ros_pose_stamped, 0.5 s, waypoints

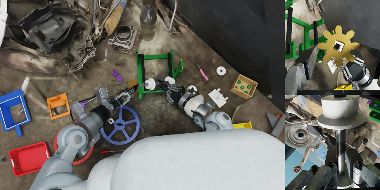R 362 -46 251, 70 66 -29, -62 35 -70, 12. L 327 69 334, 62 -68 -39, -9 -56 82, 62. Camera 104 48 1194, 22 -2 -98, -9 -100 0
right_pose: {position: {x: 0.3617, y: -0.0459, z: 0.2510}, orientation: {x: -0.571, y: 0.564, z: -0.021, w: 0.595}}
right_gripper: {position: 0.0118}
left_pose: {position: {x: 0.3269, y: 0.0689, z: 0.3340}, orientation: {x: 0.826, y: 0.116, z: 0.314, w: 0.454}}
left_gripper: {position: 0.0618}

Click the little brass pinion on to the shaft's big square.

right_pose: {position: {x: 0.3618, y: -0.0458, z: 0.2513}, orientation: {x: -0.572, y: 0.564, z: -0.021, w: 0.595}}
right_gripper: {position: 0.0000}
left_pose: {position: {x: 0.3302, y: 0.0612, z: 0.3271}, orientation: {x: 0.826, y: 0.115, z: 0.316, w: 0.452}}
left_gripper: {position: 0.0203}
